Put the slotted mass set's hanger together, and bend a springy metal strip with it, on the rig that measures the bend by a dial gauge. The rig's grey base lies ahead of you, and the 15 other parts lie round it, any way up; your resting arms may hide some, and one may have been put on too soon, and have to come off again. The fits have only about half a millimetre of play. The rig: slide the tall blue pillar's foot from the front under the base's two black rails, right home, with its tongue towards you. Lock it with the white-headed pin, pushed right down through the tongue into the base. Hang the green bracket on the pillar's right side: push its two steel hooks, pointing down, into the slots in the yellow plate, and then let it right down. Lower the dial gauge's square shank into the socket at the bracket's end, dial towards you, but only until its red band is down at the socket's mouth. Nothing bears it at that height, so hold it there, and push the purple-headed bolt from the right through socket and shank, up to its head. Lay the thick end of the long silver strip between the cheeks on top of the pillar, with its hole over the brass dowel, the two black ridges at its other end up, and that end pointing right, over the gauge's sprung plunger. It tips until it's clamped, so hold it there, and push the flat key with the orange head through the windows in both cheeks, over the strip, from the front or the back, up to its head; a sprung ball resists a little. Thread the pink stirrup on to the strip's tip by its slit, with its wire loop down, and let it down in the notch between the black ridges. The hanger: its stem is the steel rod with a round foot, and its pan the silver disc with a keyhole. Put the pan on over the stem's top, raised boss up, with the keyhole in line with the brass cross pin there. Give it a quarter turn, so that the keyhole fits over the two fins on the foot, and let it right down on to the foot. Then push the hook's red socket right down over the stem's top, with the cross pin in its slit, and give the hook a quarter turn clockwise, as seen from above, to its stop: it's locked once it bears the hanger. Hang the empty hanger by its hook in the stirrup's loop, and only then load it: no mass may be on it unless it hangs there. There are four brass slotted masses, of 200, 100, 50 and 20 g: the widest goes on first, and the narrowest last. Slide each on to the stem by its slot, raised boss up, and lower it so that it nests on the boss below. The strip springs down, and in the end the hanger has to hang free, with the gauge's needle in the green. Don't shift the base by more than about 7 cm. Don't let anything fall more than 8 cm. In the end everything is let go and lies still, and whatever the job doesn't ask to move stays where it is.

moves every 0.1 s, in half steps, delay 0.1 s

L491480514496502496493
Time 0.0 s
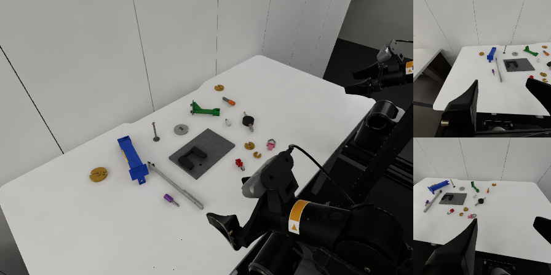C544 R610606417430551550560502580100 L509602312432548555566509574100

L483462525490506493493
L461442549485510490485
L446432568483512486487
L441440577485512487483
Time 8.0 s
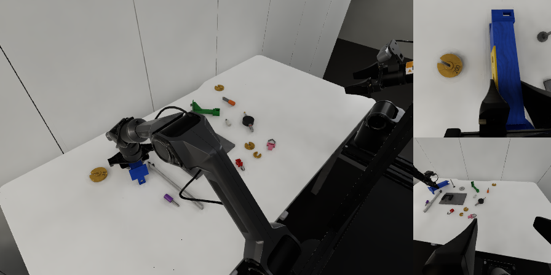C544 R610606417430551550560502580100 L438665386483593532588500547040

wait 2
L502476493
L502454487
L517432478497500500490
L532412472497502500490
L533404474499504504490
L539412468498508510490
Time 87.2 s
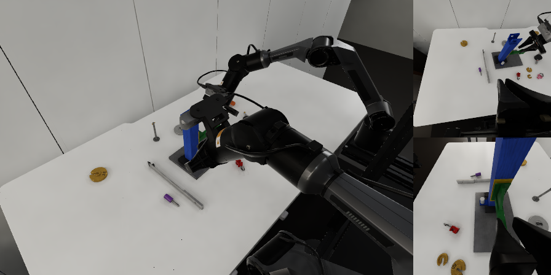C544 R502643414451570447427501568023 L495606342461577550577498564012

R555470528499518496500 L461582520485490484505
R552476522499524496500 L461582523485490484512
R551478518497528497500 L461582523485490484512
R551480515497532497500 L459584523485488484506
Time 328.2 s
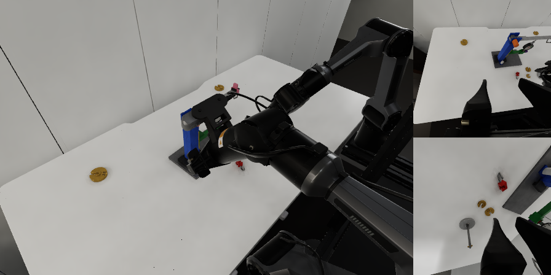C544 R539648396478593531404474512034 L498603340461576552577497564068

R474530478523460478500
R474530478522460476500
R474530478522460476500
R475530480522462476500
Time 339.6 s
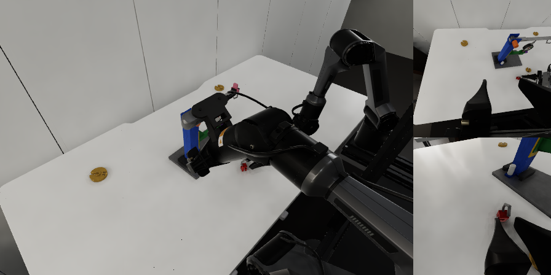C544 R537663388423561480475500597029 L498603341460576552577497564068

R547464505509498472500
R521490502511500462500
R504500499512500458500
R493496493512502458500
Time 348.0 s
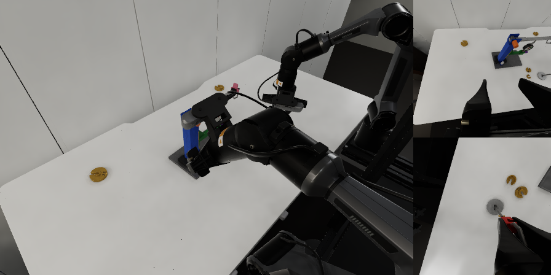C544 R564646419498599486405503530017 L498603341460576552577497564068

R497504497500498506490
R492504497498498507490
R490506498498500507490
R490508498500500506490
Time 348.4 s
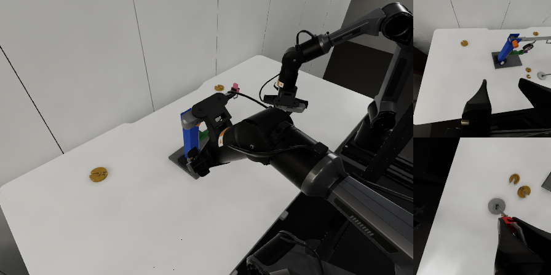C544 R565647419498599486404502529017 L498603341460576552577497564068

R492506497
R492502497
R492498497
R492496497
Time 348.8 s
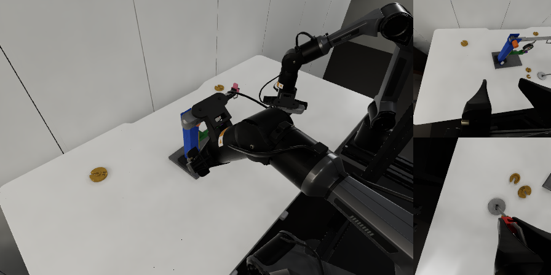C544 R565648419498599486404502529017 L498603341460576552577497564068

R492496497
R493498496
R494498497
R496498499
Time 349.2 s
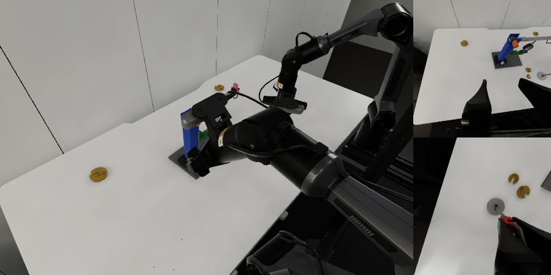C544 R564648419496599486405501530017 L498603341460576552577497564068

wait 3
R500502497
R500506497499500501490
R500508497
R501510499
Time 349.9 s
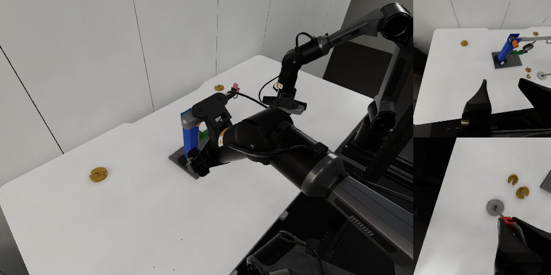C544 R564649419495599486404500530017 L498603341460576552577497564068

R501510501
R501510501
R503512500
R503512500
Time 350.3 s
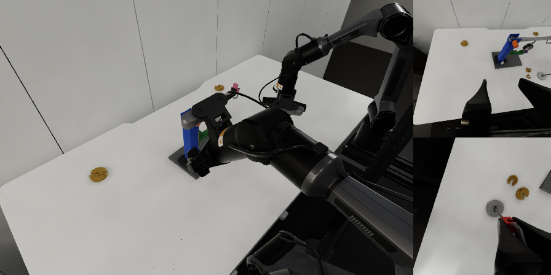C544 R564650418495599486404499529017 L498603341460576552577497564068

R503514500
R504516501
R503518503
R501518501
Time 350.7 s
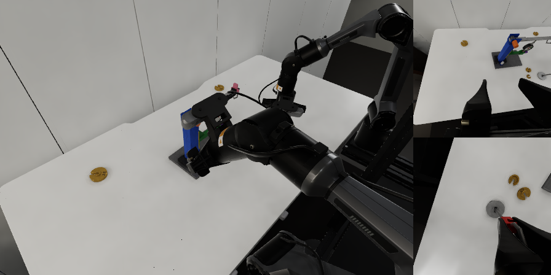C544 R564651418495599485404499529017 L498603341460576552577497564068

R501518501
R503518500
R503518500
R503518500
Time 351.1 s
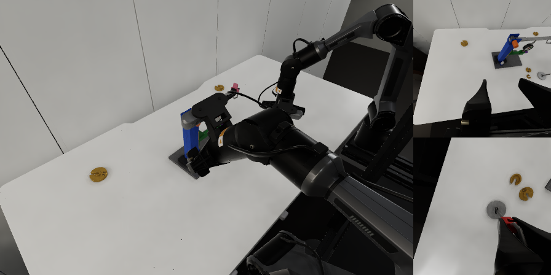C544 R564654418495599486404499529017 L498603341460576552577497564068

R503512500
R503508500
R501506501
R503506503
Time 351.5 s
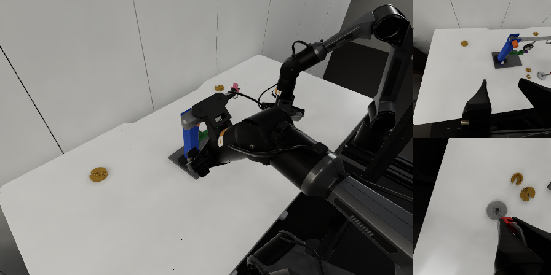C544 R564655418495599485404500529017 L498603341460576552577497564068

R504504501
R503504500
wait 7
R501500501500514500490
R501500501500530500490
R501498501500542500490
R501498499500544500490
R501498499500544500490
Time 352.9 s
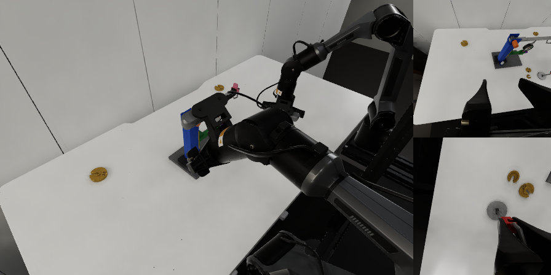C544 R564655418493599486411500546017 L498603341460576552577497564068

R500496497500544500490
R500496500500544500490
R501498501500544500490
R501498501501544499490
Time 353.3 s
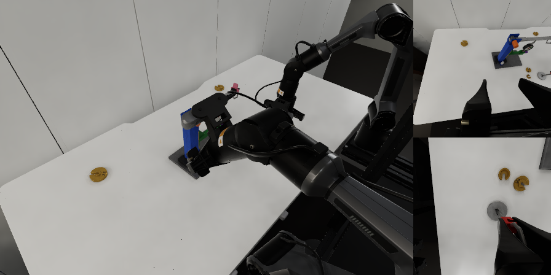C544 R564655418489599487426501568017 L498603341460576552577497564068

R501498501503544500490
R501498499501544501490
R501496499501542501490
R501496499500542500490
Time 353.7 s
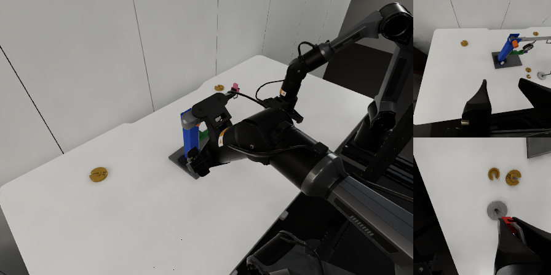C544 R564655418486599490447501585017 L498603341460576552577497564068

R501498499501542499490
R501498499503542500490
R501496499503542500490
R501496499501542501490
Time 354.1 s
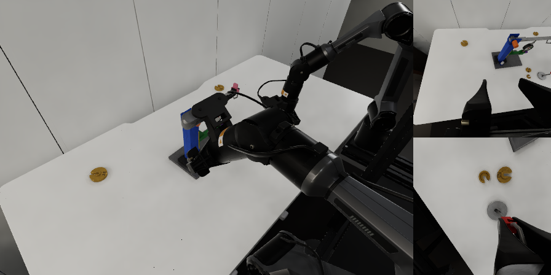C544 R564655418485599494470501595017 L498603341460576552577497564068

R501496499500544500490
R501498499500544500490
R501496499503542500490
R503496497503542500490
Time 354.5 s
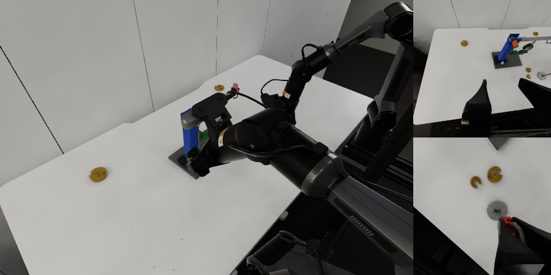C544 R564655418484599498496502600017 L498603341460576552577497564068

R503496497503542500490
R504496499500542500490
R504498499500542500490
R504498499501542499490
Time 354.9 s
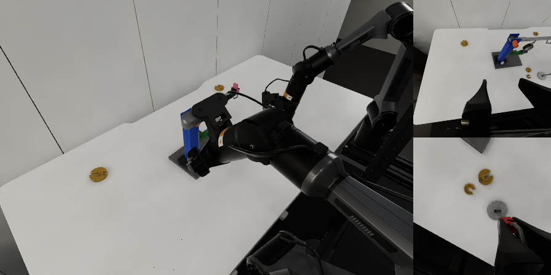C544 R564655418484599502521502598017 L498603341460576552577497564068

R504498499501542499490
R504498499501542499490
R506498497501544499490
R506498500501528499490
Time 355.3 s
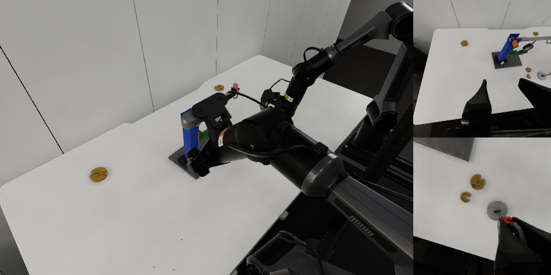C544 R563655418485599506545502589017 L498603341460576552577497564068

R506498500501514499490
R507498502
R507498502
R507498502
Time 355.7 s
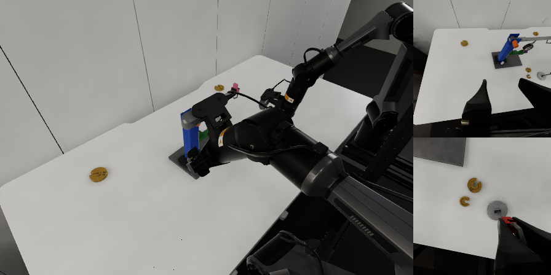C544 R563655418485599506551502586017 L498603341460576552577497564068

R506498500
R506498500
R506498500
hold
hold
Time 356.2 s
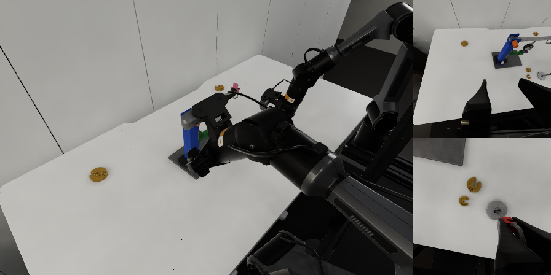C544 R564655418486599507550501586017 L498603341460576552577497564068

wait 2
R500498500500500500504
hold
R500498500500500500508
hold
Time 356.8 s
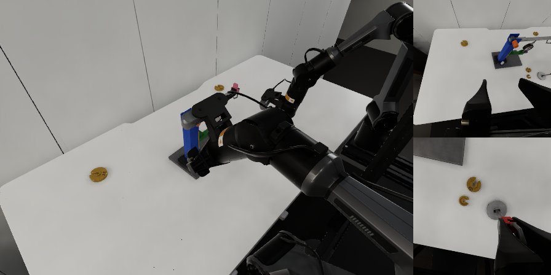C544 R564655418486599507550501586017 L498603341460576552577497564068

R500498500500500500514
hold
R494496500500500503496
R490494501501500504490
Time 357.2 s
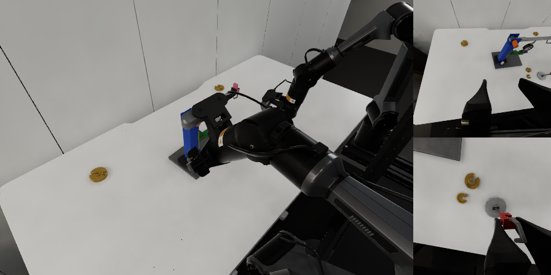C544 R566655418489599507550500586025 L498603341460576552577497564068

R489494500
R490494501
R490494501501500504517
R491496503501500504517
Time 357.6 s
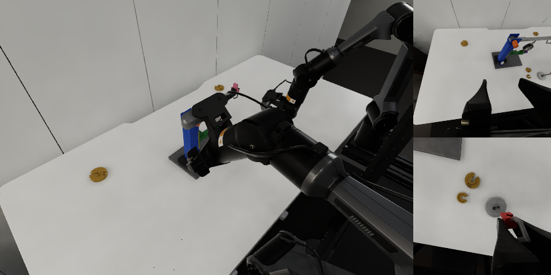C544 R566655418488599507550500586028 L498603341460576552577497564068

R494482500500500503508
R499468499
R503458497
R506456494
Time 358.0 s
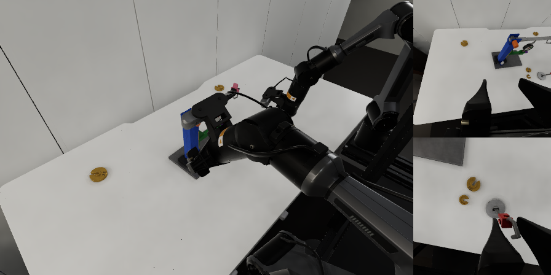C544 R564651418485599508551500586036 L498603341460576552577497564068

R507458493
R509458492
R507456490
R507456490
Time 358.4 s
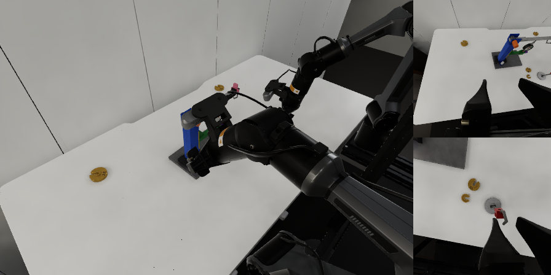C544 R566644418486599509551500586036 L498603341460576552577497564068

R506470492
R504486493
R503496494
R503498494
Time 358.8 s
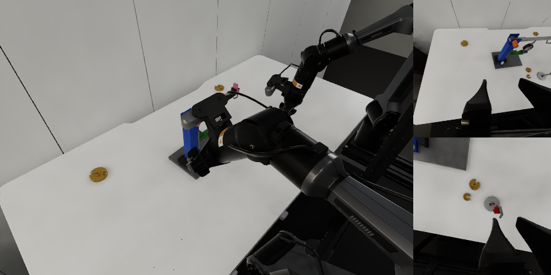C544 R566641418486599509551499586036 L498603341460576552577497564068

R501498496
R501498496
R500498497
hold
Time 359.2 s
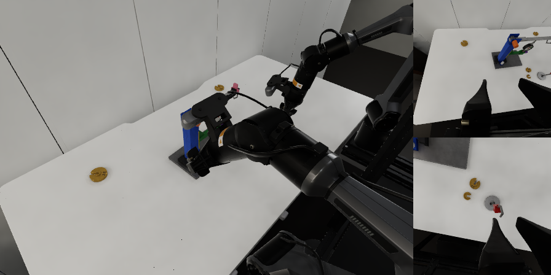C544 R566640417487599508550500586036 L498603341460576552577497564068

hold
hold
hold
R511480512504504510500 L509482489
R522458523510506519500 L519464476
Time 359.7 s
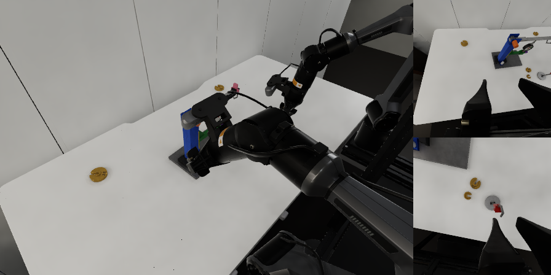C544 R566639417485599508550501586036 L498602341460576552577497564068

R535442530512508524500 L504462499500504506493
R540438536514510529500 L484468527498506513493
R536448535514508526500 L472476540500504514500
R533450532514506523500 L468492559500506514488
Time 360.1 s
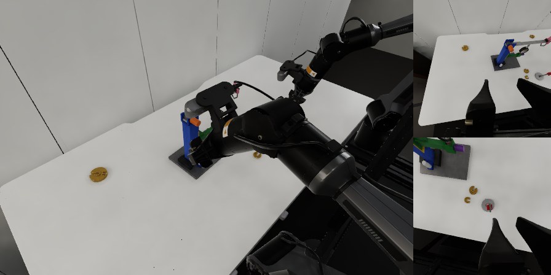C544 R572628422470594515555505583036 L497595342457572554579501561062

R532450530514506523500 L468500573501508516488
R533448532515506524500 L467504584501512516494
R525468523511504517500 L476504559501508513500
R525468523511504517500 L485506562503510511488
